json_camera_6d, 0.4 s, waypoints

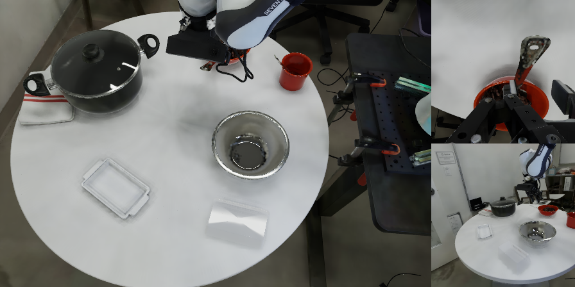R -18 -251 876, 8 21 98, -97 -22 12, 45. Camera 814, 1 -46 -89
{"arm": {"position": [-0.018, -0.251, 0.876], "rotation": [-0.241, 0.953, -0.185, -0.968, -0.221, 0.122], "gripper": 0.045}}

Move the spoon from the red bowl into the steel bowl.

{"arm": {"position": [-0.005, -0.239, 0.938], "rotation": [-0.287, 0.941, -0.177, -0.954, -0.264, 0.142], "gripper": 0.045}}
